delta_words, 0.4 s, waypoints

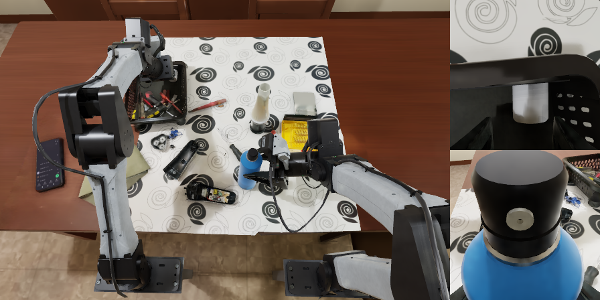R 50 590 239, -93 34 11, 13 3 99, 52. L -208 649 591, 16 84 52, 98 -18 -1, 45. Camera 703, -2 90 43, 100 2 0

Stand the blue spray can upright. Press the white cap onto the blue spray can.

R right 2 down 5 away 3 tipaway 1 tipright 1 close 40 L right 6 down 27 away 13 tipnear 1 open 1
